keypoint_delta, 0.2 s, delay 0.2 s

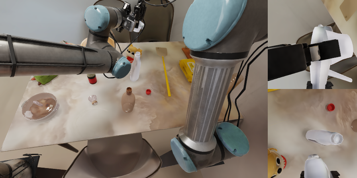R 46 339 670, -12 95 -28, -35 -30 -89, 36. L -6 312 687, 33 36 87, -32 91 -26, 19. Camera 661, 6 81 58, 100 -8 0

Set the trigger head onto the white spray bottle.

R500499500488489467513511531 L500499500494521494508480505
